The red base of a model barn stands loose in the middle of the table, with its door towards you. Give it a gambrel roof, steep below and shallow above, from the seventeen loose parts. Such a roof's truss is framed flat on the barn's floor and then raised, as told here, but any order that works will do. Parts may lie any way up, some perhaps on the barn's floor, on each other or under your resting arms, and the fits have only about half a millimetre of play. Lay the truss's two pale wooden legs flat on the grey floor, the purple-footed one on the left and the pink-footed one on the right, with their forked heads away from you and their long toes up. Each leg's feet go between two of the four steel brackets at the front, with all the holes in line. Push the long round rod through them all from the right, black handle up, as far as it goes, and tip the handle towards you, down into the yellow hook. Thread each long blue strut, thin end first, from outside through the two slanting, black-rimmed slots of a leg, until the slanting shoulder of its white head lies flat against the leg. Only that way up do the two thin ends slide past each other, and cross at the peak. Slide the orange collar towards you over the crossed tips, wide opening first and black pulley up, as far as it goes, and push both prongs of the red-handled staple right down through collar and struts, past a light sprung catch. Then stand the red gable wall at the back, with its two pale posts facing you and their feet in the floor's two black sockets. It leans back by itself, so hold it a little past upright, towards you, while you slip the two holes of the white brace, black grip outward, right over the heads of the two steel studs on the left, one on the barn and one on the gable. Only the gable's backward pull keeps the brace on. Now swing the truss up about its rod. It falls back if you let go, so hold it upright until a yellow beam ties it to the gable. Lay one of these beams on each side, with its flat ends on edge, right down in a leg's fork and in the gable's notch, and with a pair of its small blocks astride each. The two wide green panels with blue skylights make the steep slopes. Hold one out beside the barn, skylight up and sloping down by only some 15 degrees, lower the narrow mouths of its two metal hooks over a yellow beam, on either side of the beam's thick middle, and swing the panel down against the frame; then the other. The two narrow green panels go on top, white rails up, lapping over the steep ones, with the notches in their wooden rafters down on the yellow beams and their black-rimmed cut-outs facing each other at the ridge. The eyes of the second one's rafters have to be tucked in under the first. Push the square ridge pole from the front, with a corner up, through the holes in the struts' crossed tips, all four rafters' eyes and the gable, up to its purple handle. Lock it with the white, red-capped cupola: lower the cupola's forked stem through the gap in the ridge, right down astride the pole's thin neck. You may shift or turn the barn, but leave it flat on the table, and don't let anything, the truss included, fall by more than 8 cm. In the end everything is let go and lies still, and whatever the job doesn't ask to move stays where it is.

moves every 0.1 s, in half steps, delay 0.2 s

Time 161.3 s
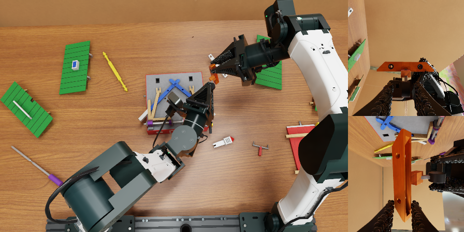C569 R524636335414551502496496400019 L525645328540491591471404503026

L505498517
L504500518
L503500520
L503500520
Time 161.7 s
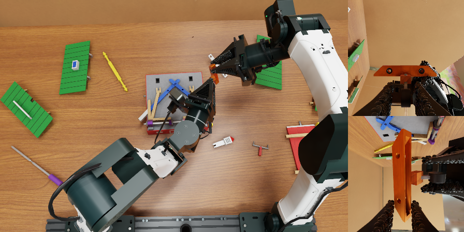C569 R524636335414552502496496400019 L526645330540491591471404503026

L503498516
L502500511
L500500506
L500502506
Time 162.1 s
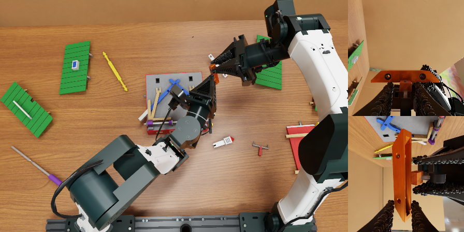C569 R524636335414552502496496400019 L527645333540491591471404503026

L498500506
L498500506
hold
hold
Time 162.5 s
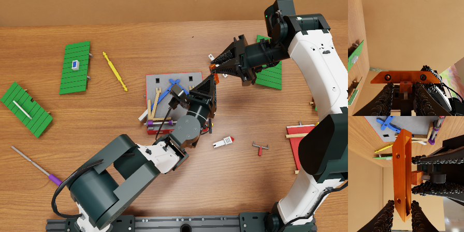C569 R524636335414552502496496400019 L526645333540491591472404503026

L502500501498500499473
L500500500498500499473
L500500500500500500487
L500500500500500500487
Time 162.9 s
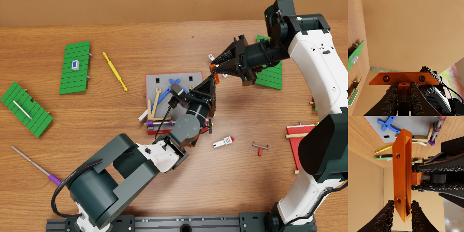C569 R525637335415552502496497400019 L527645333541491591472404503013

L500500500500500500487
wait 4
R500498500500500500514
R500498500500500500510
R500498500500500500506
hold
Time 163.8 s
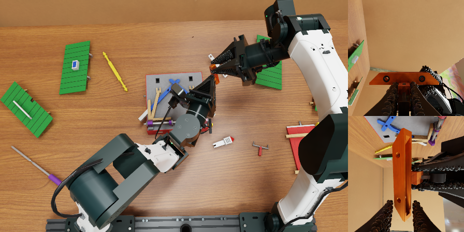C569 R525636335415552502496497400030 L527645333541492591472404504013

hold
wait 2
R520490505504498499500
R537480509511496500500
R552474516520492498500
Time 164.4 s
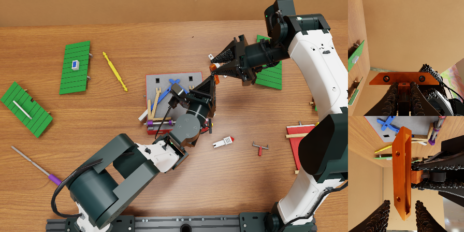C569 R525636334415552501496495400029 L527645333541492591472404504013

R561482519520492498500 L496504501
R551512531529484497500 L490504516499494510490
R537536539537478496500 L485504531499494521490
R523550542542472496500 L476496551501492532490
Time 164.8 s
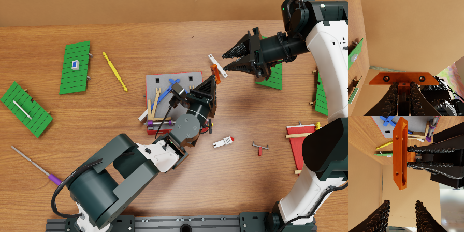C569 R533627334415552503498503400029 L527646333542493590473404505013

R518550540544470494500 L474486563503494539490
R518550540547470493531 L476476563504498544490
R518550538547472493531 L479464558505500546490
R515554537548472491515 L482452551505504546490
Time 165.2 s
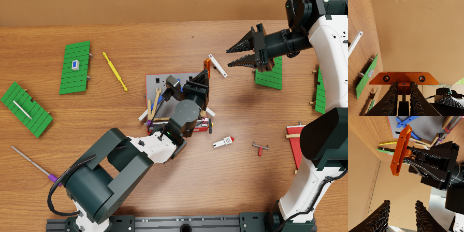C569 R534630339415552503511525404045 L521652344536509593495401511013

R510556537548470491500 L486442546506506544490
R509562541548468489500 L487436542506508542490
R508568543548468489500 L488436540506510542490
R506574544548468489500 L487446536504512544490
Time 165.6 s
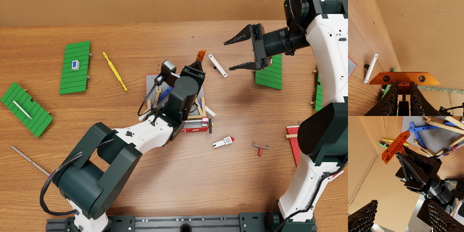C569 R535633342415553505524546415059 L517654353531526591523404519013

R502576543546468489500 L488450534504514544490
R498580542546466489500 L489458530502514543490
R497586544544466488500 L489468530500516542490
R490592541544464488500 L490482528495516543490
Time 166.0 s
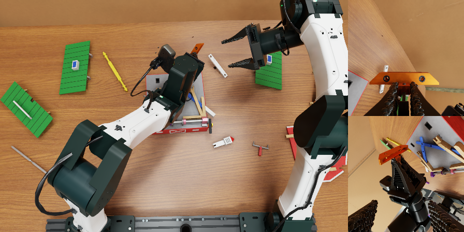C569 R535639348416554506536564432059 L513654359527540588547415524013

R484596539544462488500 L490498528493516544490
R479602537544460488500 L489516526488518545490
R479604537546460489500 L488526523486518546490
R475610534544460488500 L486526523485520543490
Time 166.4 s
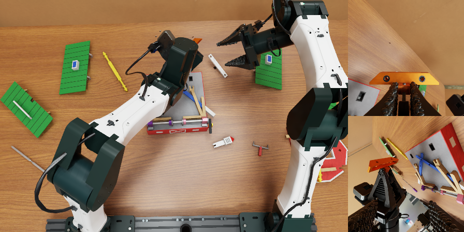C569 R533648353417555505547575454059 L510654363522553582567430527013

R472612531542460489500 L484522522485520542490
R467614527539460491500 L483522517485522542490
R466616524537462490500 L480524514484524541490
R468606518531468492500 L480526508480524538490
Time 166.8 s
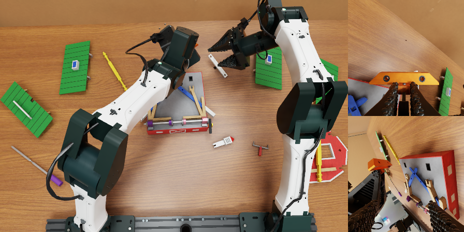C569 R529660358418557502555581481059 L506661365515568572583452528013

R474592514522476493500 L481528506479526537490
R483570511513484494500 L483530500479526535490
R493554508508490494500 L484530497478528533490
R496546505504492495500 L486532486476528532490
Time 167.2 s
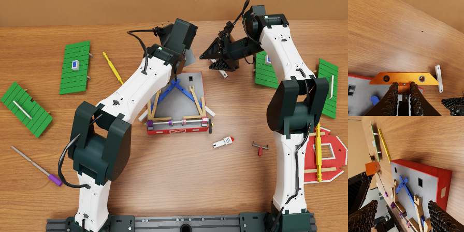C569 R525669360418558499558582498059 L502667364507581558594475524013

R497546503501494496500 L487532483477530530490
R497546501499494496500 L495530479479528524490
R498548499498496495500 L500528481483524517490
R498542499498496495500 L506522483487518512490
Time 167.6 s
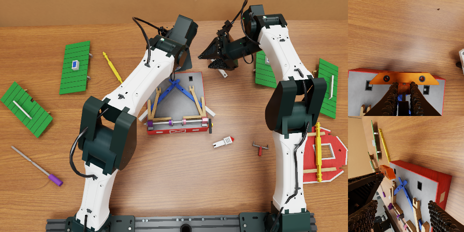C569 R525670361418558500558582501059 L498673360499590544599494514013

R498526499 L508514488493514508490
R500512500 L508514494496510505490
R499500502 L510514497499506504490
R499496502 L508520496
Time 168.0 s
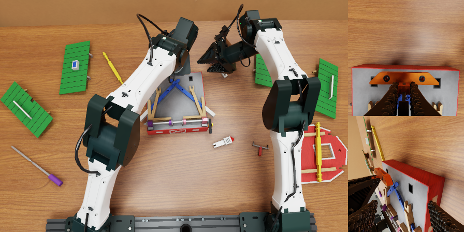C569 R524675360420560497560580501059 L498675358497592538600500507013

R499496502 L508524496
L506526496497502501490
L504532489494502504490
L502534488494502504490
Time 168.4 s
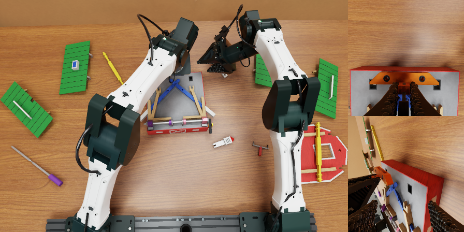C569 R524675360420560497560580501060 L498676359498592540600499507014

L502530488494502504490
L502524488495502502490
L502522488
L504522489
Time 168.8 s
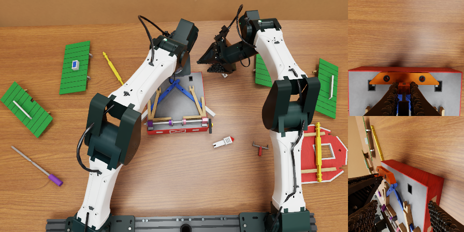C569 R524675360420560497560580501060 L498677359497592539600500507014

L504522489
L503516491
L505512493
L506506496
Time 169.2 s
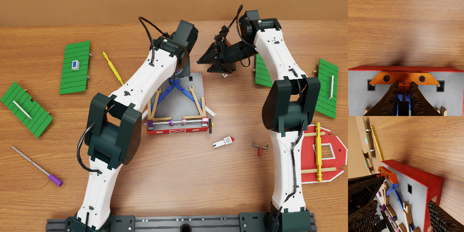C569 R524675360420560497560580501060 L498679358497593537600501507014

L505502498
hold
hold
hold
